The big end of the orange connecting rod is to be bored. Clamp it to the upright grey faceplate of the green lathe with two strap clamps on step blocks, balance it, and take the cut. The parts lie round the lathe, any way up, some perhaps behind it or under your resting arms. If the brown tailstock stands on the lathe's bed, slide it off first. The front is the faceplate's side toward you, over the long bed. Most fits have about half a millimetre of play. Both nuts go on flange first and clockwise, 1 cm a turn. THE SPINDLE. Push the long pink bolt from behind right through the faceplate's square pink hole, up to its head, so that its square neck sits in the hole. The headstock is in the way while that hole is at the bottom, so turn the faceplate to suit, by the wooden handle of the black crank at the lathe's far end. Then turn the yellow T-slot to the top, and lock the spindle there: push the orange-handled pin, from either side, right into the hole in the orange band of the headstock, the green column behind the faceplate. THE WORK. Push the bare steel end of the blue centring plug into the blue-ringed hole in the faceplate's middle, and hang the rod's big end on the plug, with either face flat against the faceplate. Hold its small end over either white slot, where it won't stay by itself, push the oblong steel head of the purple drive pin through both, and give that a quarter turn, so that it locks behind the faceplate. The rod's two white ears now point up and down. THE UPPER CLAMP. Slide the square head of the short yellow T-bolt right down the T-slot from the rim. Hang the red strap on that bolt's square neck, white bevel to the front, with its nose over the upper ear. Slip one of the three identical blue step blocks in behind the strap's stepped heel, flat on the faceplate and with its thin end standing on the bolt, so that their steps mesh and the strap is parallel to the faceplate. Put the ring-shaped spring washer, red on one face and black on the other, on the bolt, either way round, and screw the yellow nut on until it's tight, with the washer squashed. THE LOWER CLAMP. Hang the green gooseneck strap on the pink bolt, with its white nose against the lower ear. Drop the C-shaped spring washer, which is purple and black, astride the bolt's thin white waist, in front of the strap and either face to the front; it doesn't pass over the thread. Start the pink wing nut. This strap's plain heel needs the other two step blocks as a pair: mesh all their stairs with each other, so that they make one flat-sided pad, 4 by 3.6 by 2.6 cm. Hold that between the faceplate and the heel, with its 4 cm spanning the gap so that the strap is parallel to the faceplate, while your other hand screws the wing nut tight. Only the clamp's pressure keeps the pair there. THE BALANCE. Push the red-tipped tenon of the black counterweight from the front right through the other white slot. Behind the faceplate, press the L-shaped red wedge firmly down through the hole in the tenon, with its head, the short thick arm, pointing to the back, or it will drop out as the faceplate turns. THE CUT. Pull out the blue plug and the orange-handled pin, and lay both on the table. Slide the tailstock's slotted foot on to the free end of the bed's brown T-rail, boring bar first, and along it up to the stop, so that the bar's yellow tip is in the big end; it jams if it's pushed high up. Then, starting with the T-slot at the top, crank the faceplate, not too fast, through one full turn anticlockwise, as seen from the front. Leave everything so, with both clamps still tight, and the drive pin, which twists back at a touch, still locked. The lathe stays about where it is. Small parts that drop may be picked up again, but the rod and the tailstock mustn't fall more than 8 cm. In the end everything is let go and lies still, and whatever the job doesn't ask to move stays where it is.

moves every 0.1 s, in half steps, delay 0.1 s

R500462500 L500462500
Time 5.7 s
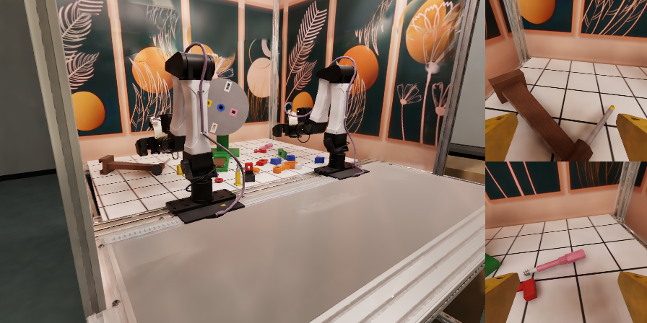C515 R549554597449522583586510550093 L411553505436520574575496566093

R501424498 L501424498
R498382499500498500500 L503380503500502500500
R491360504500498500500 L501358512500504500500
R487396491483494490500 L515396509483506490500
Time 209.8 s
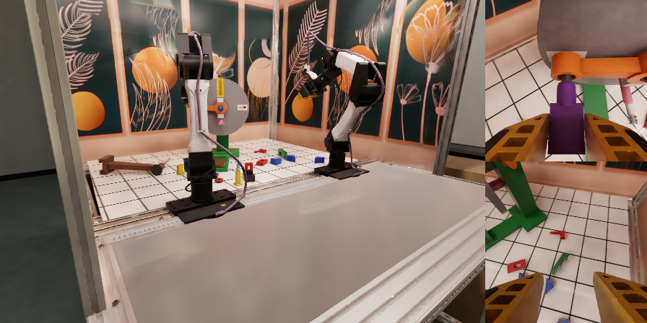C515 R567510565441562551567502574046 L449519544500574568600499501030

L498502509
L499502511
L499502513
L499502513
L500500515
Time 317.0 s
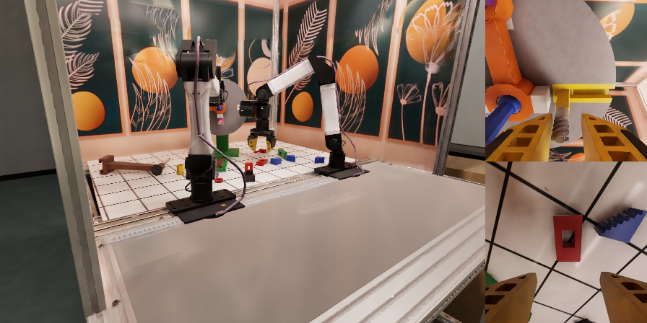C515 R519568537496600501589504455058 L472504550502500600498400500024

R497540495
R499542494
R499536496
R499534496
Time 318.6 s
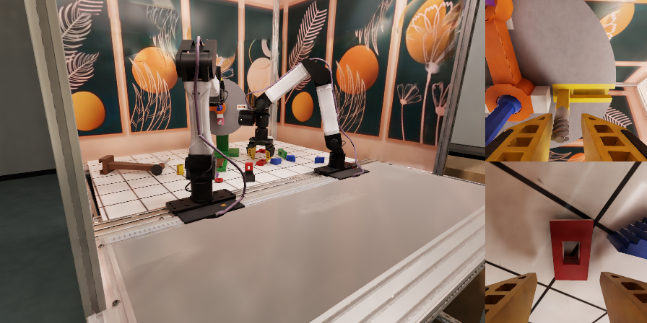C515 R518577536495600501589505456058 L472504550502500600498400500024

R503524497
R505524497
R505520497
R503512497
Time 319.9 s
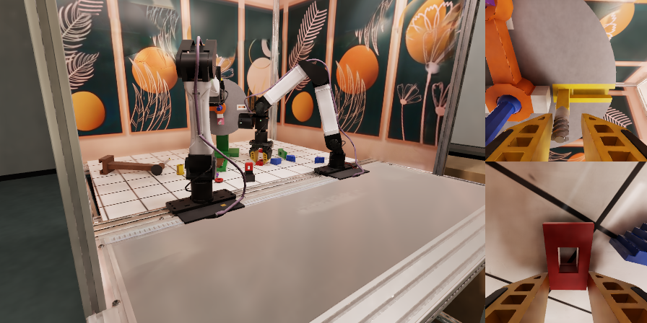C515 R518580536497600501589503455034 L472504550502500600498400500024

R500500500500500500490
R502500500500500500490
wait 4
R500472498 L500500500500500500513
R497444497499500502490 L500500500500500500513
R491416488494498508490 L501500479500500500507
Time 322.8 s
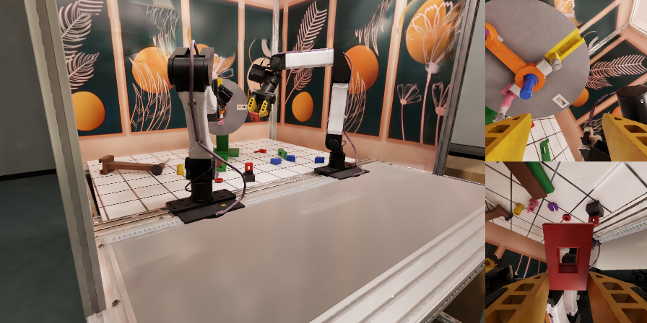C515 R510523516454573449586524456033 L478509527516486598559422479065

R475362475464480563490 L515462455540502558500
R471360483466480569490 L515466455540502558500
R470360489469478572490 L517466452540502558500
R473362492469476572490 L517466452540502558500
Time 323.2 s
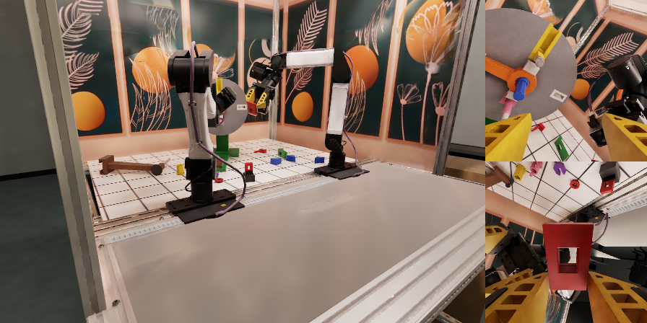C515 R507514513446554435584529454033 L481509522525479595575442468065

R482384494478480559490 L518468450542502557500
R488404495486484549490 L518472450542502557500
R493426498493488537490 L518478450540502558500
R494436501496492532490 L518480450540500558500
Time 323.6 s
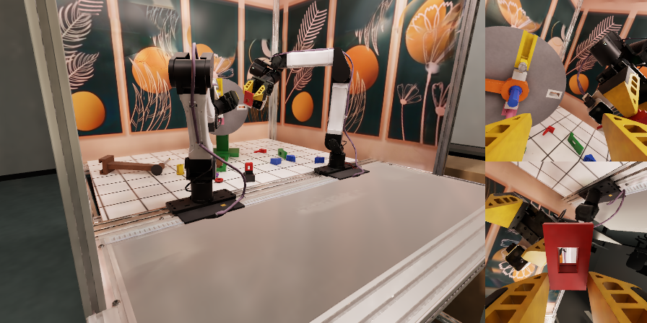C515 R504505512442538428581537455033 L484509517534474591585467459065

R497442503497492530490 L518480450542500557500
R497444503499494527490 L521484451542500557500
R499450502500494523490 L519488454541498556500
R500464500500494516490 L519490454541498556500
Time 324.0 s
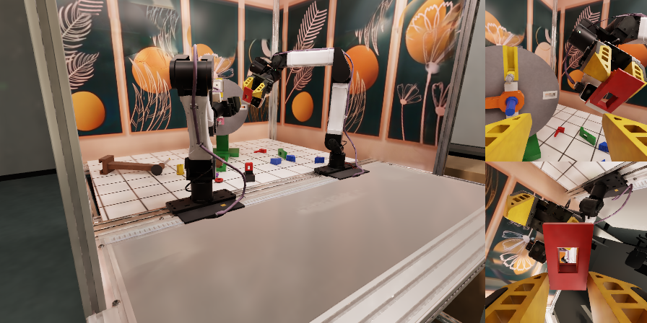C515 R503501513441533427579542455033 L487509511543471585589496454065

R501480498499496511490 L520490458541498554500
R501494498 L519490462540498552500
L515490469533498539500
R502506500 L513488480526496530500
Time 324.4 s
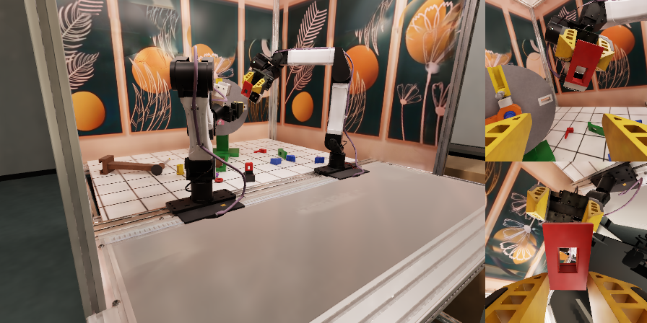C515 R503497513440529425577548457033 L490510506553470580585524453065

R502508500 L512486489522496523500
R502508500 L515484494520496520500
R502508500 L515484496519498518500
R502506500 L520486499517498518500
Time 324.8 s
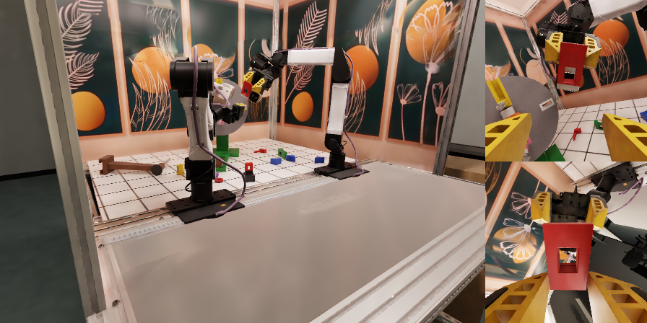C515 R503497513440528425576548457033 L492510505555470578582537456065

R502506500 L515486502514498515500
L511484501513498511500
L503484505510498506500
L503482503507498504500
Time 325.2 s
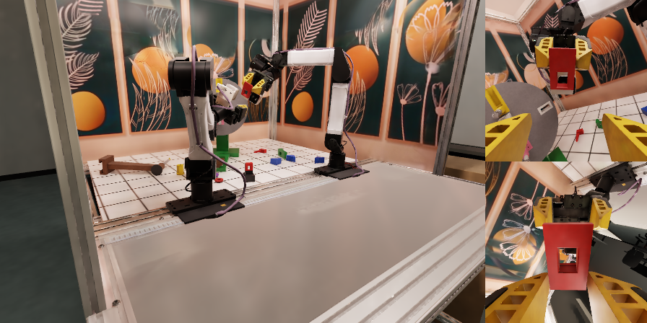C515 R503498512441529425577547457033 L494511505558470576579544458065

L502478501507498502500
L502476501509498502500
L500480500506498500500
L498488500
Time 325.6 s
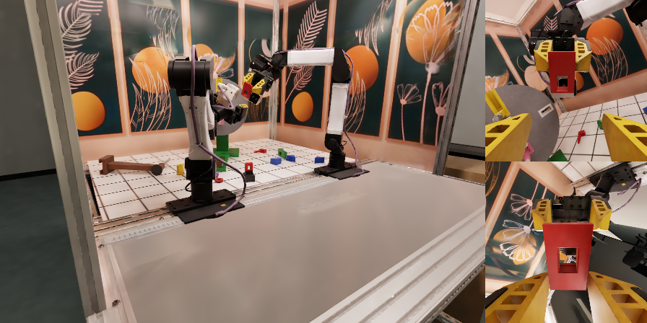C515 R503498512441529425577547457033 L495510505558469575578546458065

L498494500
L497496503
L497502505
L495504505
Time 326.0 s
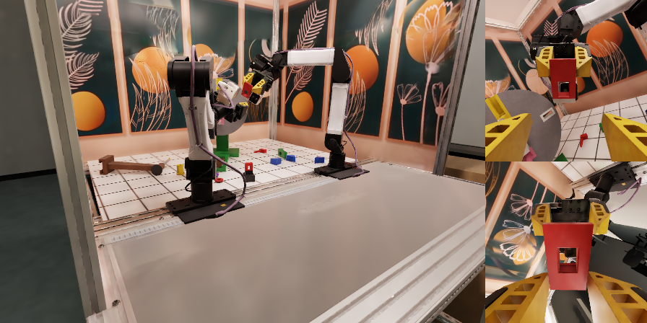C515 R503498512440529425577547457033 L495508504558468575578548460065

L497506505
L497506503
L499504502
hold
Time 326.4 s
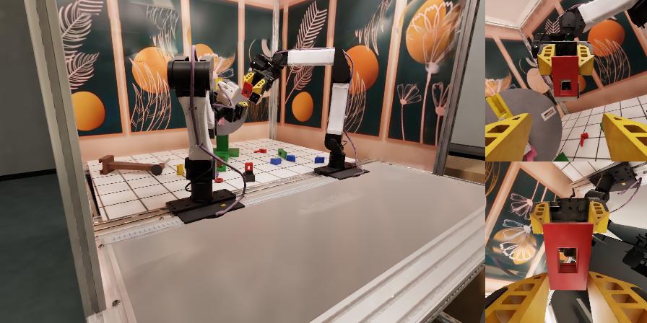C515 R503497512440529425577547457033 L495508505557468575579547460065

hold
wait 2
L503498503
L506496509
L509494512
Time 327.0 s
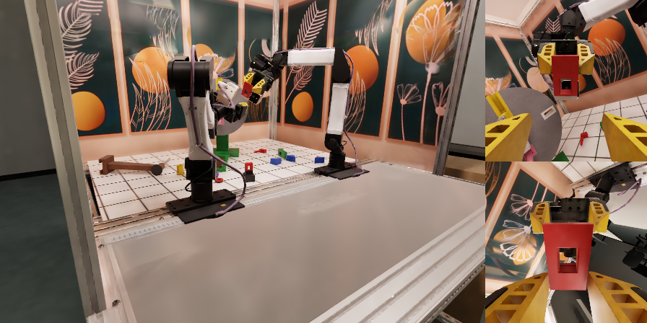C515 R503498512440529425577547457033 L495508505557468576579547460065

L510492516
L509498520
L509500520
L509500520
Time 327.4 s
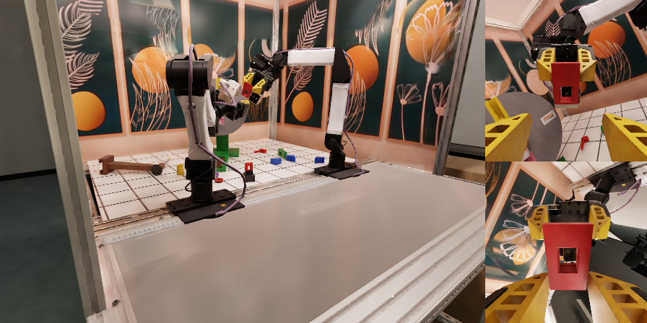C515 R503498512440529425577547457033 L496506507558467575579547460065

L509500520
L510500522496498501500
L510502522
L509500520
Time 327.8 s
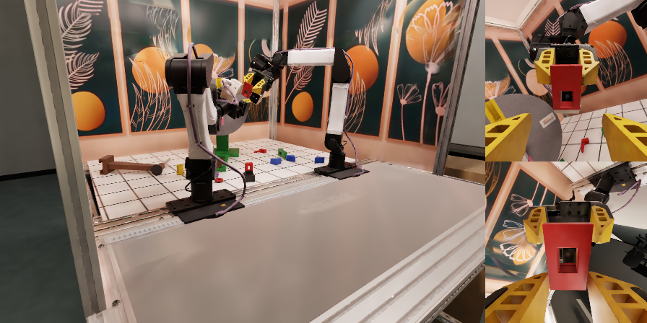C515 R503498512440529425577547457033 L498505509558468575579547460065

L509500520
L506504517
L508504516
L509504518
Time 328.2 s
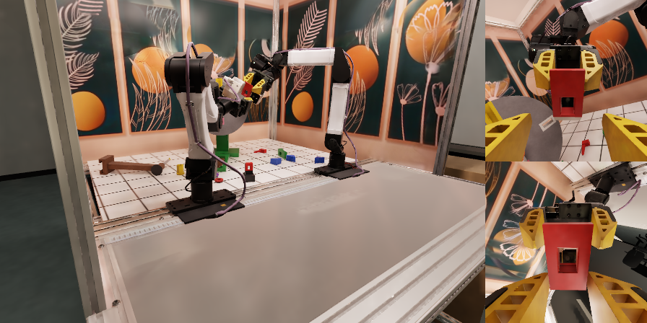C515 R503498512440529425577547457033 L499504511557468576579547460065

L511502520
L512500522
L511500520
L511500520
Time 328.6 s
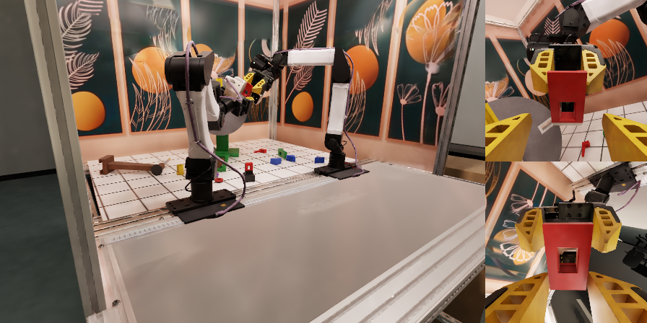C515 R503498512440529425577547457033 L501504513557468576579547460065

L511500518
L511500520
L511500520
L508504516
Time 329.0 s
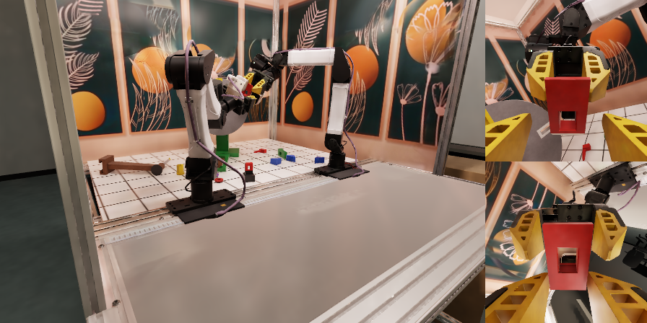C515 R503498512440529425577547457033 L502502515557468576579547460065

L505506511
L502508508
L503506505
L503506505
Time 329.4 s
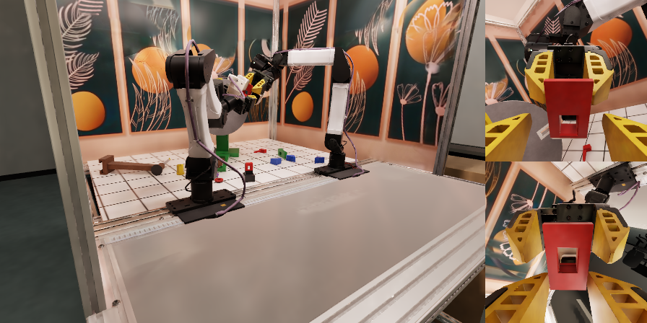C515 R503498512440529425577547457033 L503502516557468576579547460065

L503506505
L503506505
L501502504
hold
hold
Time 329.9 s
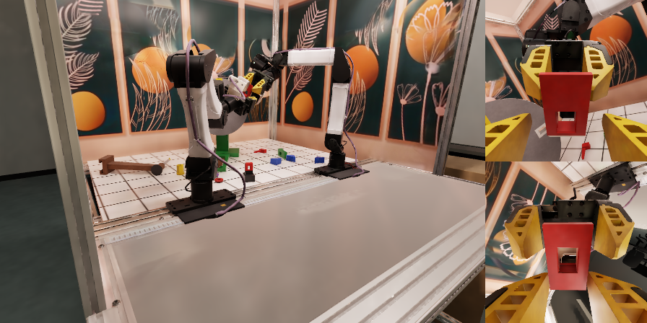C515 R503498512440529425577547457033 L503503517557470576579546460065

hold
hold
L500498498500500500460
L500500498500500500460
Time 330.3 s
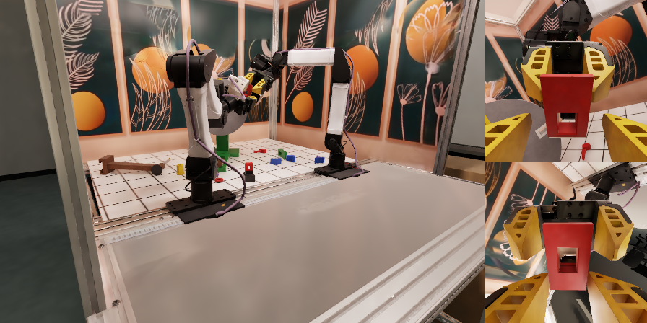C515 R503498512440529425577547457033 L503503517557469576579547460056

L500498498500500500476
L500498498500500500489
L500498498500500500490
L500498498500500500490
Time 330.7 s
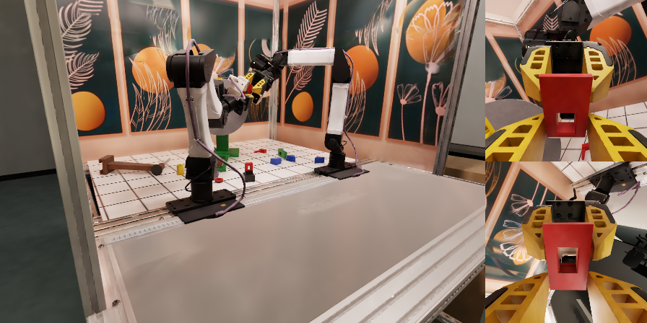C515 R503498513440529425577547457033 L503503517557470576579547459034

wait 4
R500500500500500500514
R500500500500500500513
R500500500500500500510
L499494496
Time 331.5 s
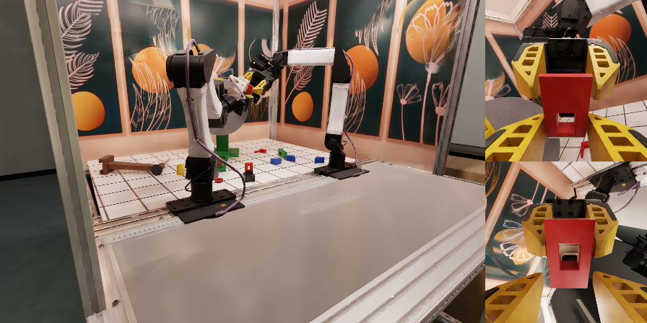C515 R503498513440529425577547457045 L503504517557471577579546459034

L499492496
L499492496
R506496507 L500492498
R512494515 L500492498
R518492520 L500494498
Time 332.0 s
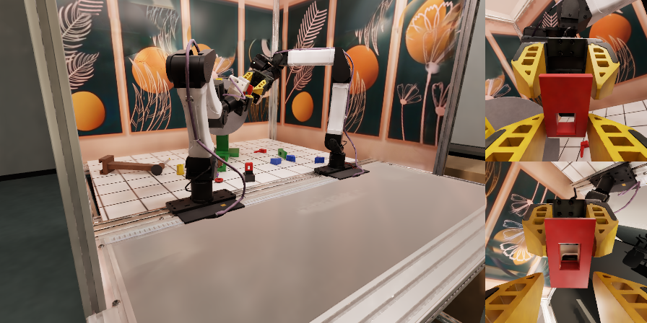C515 R503498513440529425577547457045 L503504517557471577579546459034

R521488524 L500494498
R521488519 L500494498
R521492517495496495500 L500494498
R522494521495494495500 L480496509494490491490
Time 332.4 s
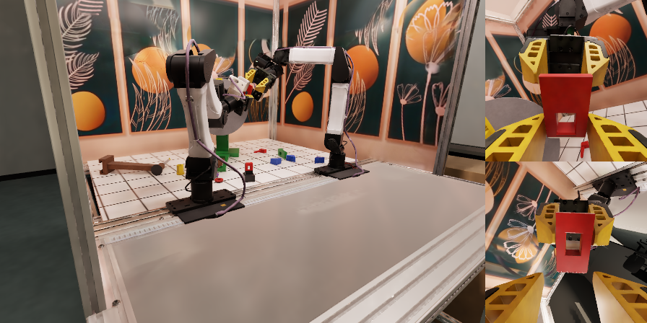C515 R506495517438530428574551457045 L503504517557471577579546459034

R525494527493494496500 L458498523486480485490
R517494527499494504504 L441502534478472477490
R512494524505494511504 L432510542468468473490
R508494516511490520507 L426518548462466471490
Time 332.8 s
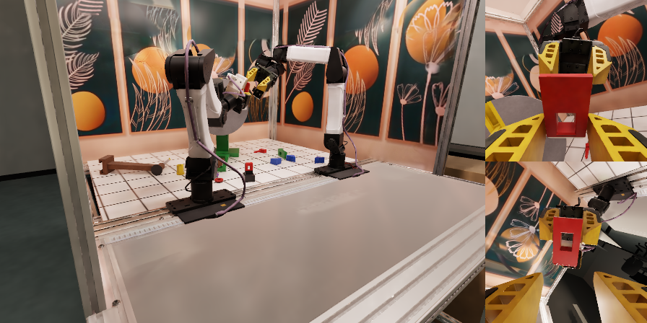C515 R508494522437531429573554459047 L499501518550469581584542464034

R506494517517490527505 L426524548459466469490
R513500511524486529507 L423528547459464467490
R519504503526486530505 L423532545458464465490
R529510493531482531507 L422536541458464465490
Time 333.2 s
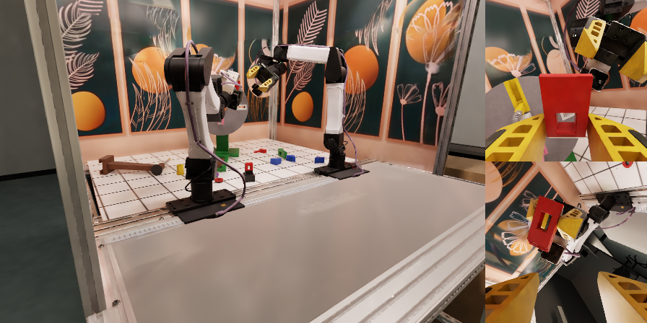C515 R509493525436531430567568469055 L490501524533474591593526474034

R538516486535482530505 L421534537459464467490
R552524478537482530500 L421534539459464467490
R560530474540482527500 L422534541461464469490
R564538475544482526500 L439534551466472474490
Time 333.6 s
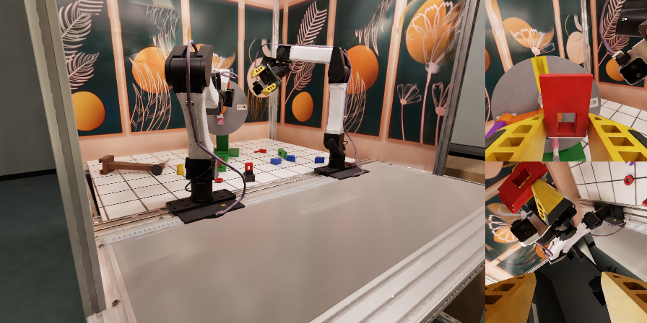C515 R514495523436532430556582487061 L480502529514485598599510488034

R565546479545484524500 L456536561472478480490
R567558487545484522500 L475542570478488487490
R568566491547484521500 L487544571481494490490
R568572501549486521500 L490536550486496493490
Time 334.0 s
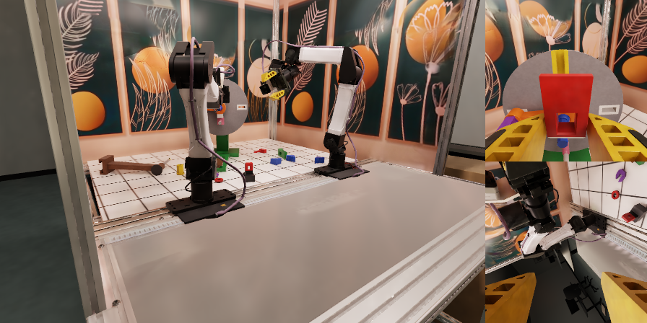C515 R523501520435538434543590509061 L475503537503492600600501497034

R569576505550486518500 L490522527490498494490
R549554506538490511500 L491514513493498496490
R548556508537490509500 L490512511493498496490
R551564514537490507500 L492512510493498496490
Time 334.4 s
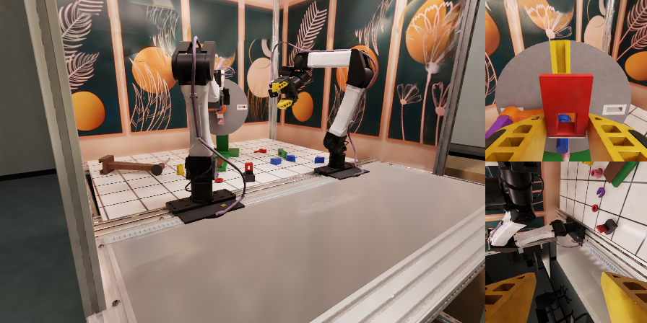C515 R532510521433545441533589531061 L474505541503495600600501497034

R547560513530492505500 L492516508493498496490
R548560517534492506500 L494520508493498498490
R552564518536490505500 L496520507493498498490
R550562516534492504500 L497516505
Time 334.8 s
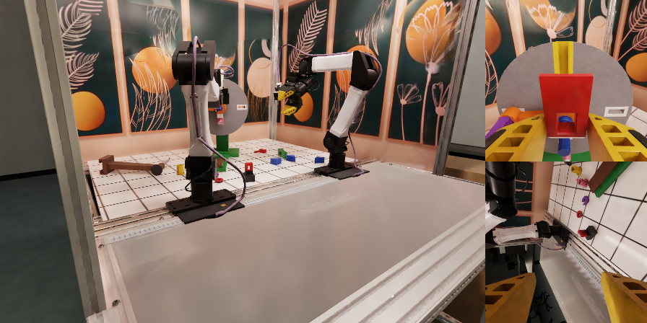C515 R538518525431551449529584546061 L474505541502496600600499498034

R551564520536490503500 L499506502
R551566522538488503500
R549562521533490502500
R549564523537488501500
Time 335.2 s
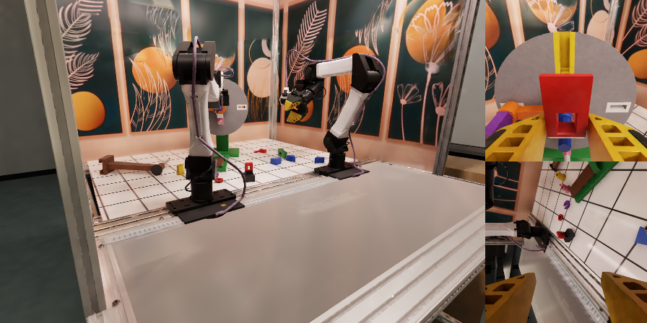C515 R545527529430557458526576560061 L473507542502498600600498498034

R550566526540486502500
R546560525538486503500
R548562527540484502500
R549562529542482504500
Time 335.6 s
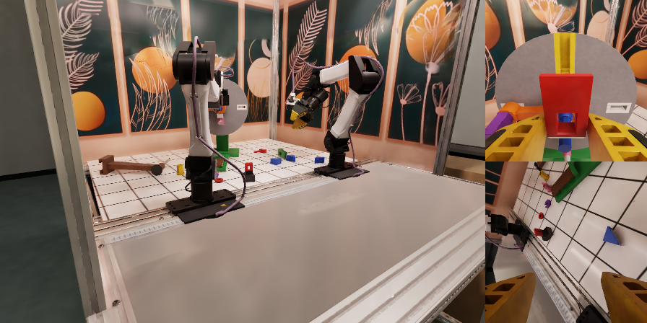C515 R552537534429563468525565572061 L473507542501498600600498499034

R543556524535484501500
R546556525540480502500
R546558527542478502500
R540550521533480502500
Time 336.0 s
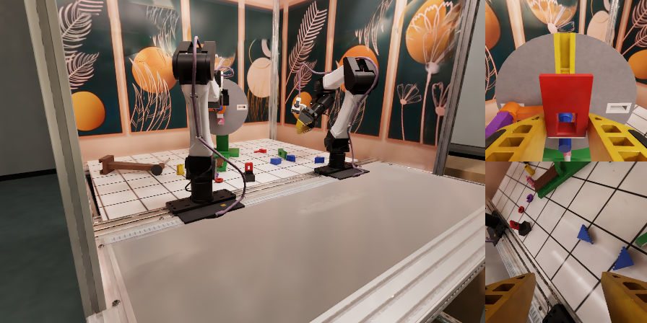C515 R559545540428567479521549585061 L473507542501498600600498499034

R540556521535478499500
R543558524537476501500
R535550516529480501500
R530548513529478501500
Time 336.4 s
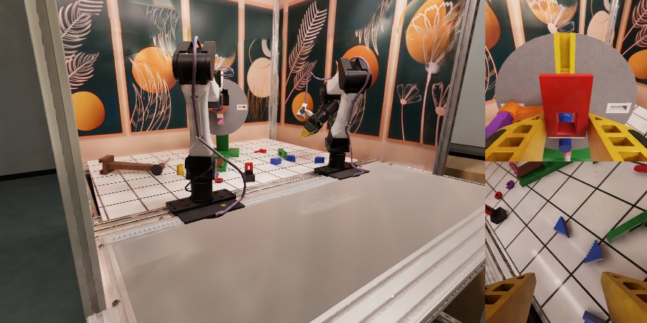C515 R566553546429569489517532593061 L473507542501498600600498499034

R525544510529478501500
R525546510527480499500
R517536504516484500500
R508532498515484500500
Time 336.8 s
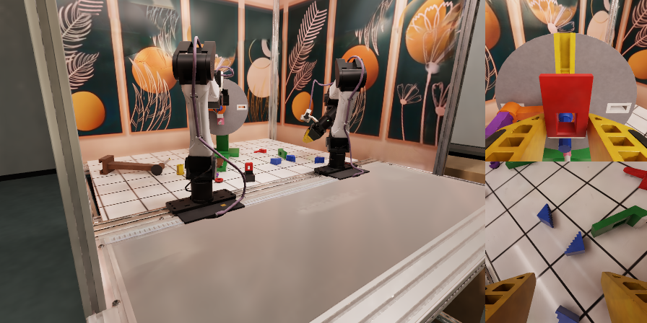C515 R570559549429570496510516598061 L473507542501498600600498499034

R500532494510486499500
R498532492506488500500
R498528492504490501500
R496526493502490501500
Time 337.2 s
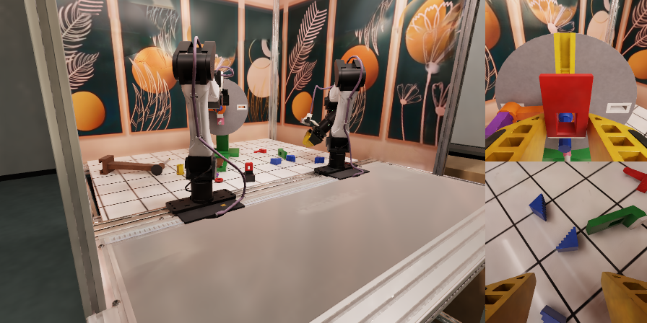C515 R570563551430571499505506600061 L473507542501498600600498499034

R495526489502490501500
R493526487500490502500
R493522487500490502500
R494516485497492503500
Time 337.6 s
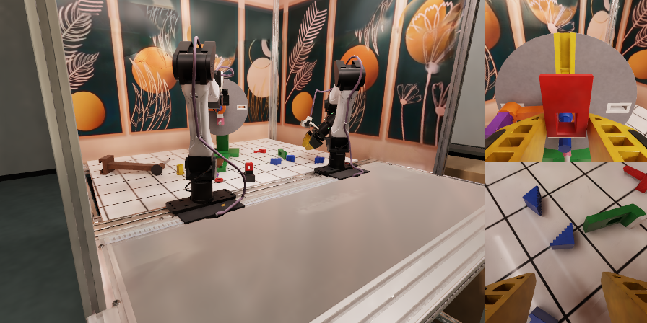C515 R571566552430572502503500600061 L473507542501498600600498499034

R494512483495494503500
R493508481491494504500
R493508479488494503500
R493506479488496503500
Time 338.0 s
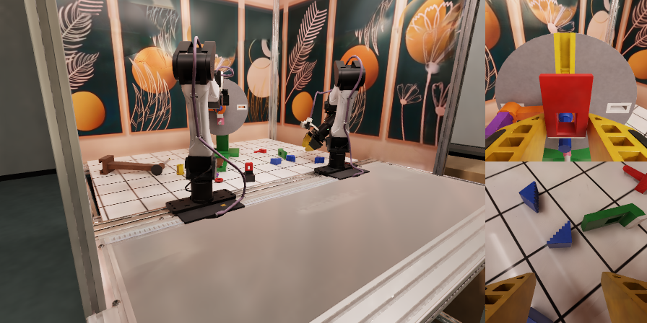C515 R571567553430572503501498600061 L473507542501498600600498499034

R493504479488496503500
R493504479490496502500
R493502481490496502500
R496500483492498502500
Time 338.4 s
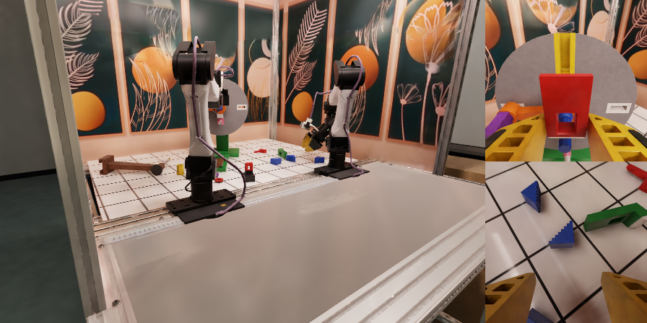C515 R570568552430571501500499600061 L473507542501498600600498499034

R497498486492500502500
R498498490
R499498494
hold
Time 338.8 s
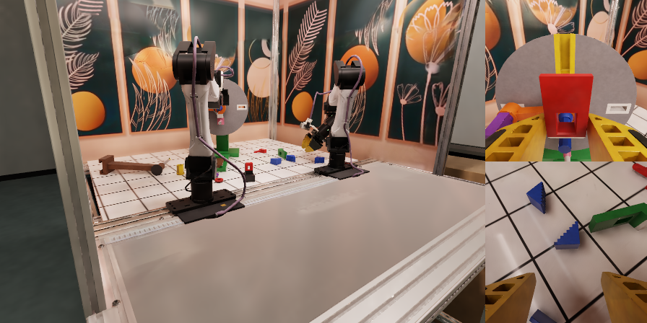C515 R570568550430571498499502600061 L473506542501498600600498499034

hold
hold
hold
hold
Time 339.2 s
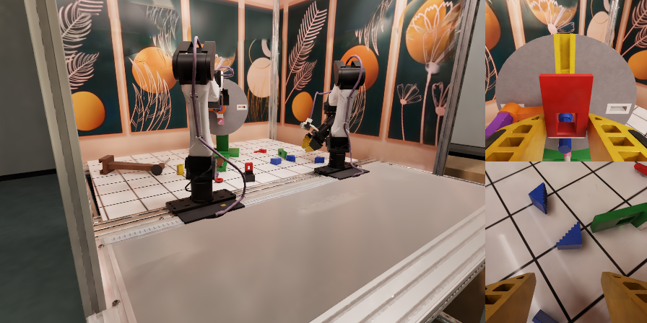C515 R570568550430571498499503600061 L473506542501498600600498499034

L499500502496500499490
L495500505492500500490
L496500507492500500490
L496514509489500499490
L496526509487500499490
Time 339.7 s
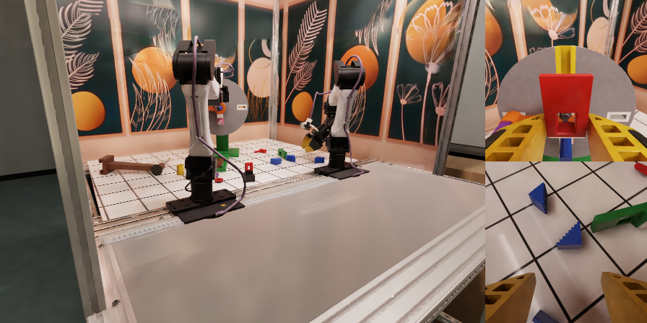C515 R570568550430571498499503600061 L473502543501495600600498499034

L499534511485500500490
L498530509487500499490
L499524504487502499490
L499522502490502501490
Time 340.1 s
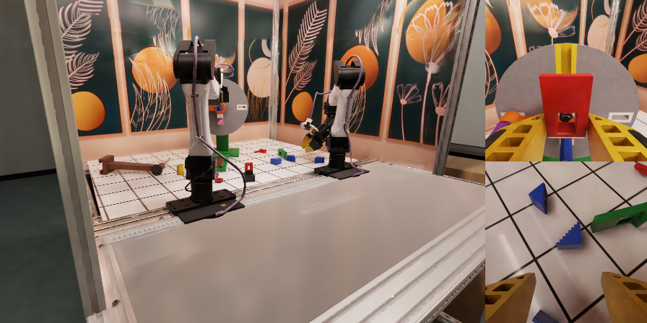C515 R570568550430571498499503600061 L473503544501496600600498499034

L498522500490502501490
L500522500490502501490
L500522500490502501490
L500520500492500500490
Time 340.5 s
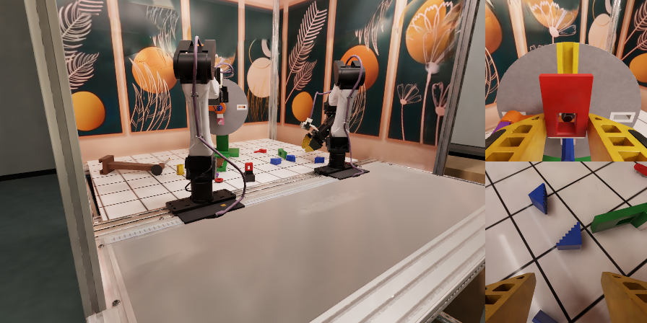C515 R570568550429571498499503600061 L472504544500498600600498500034

L500514500494500500490
L502508500
L502506500
hold
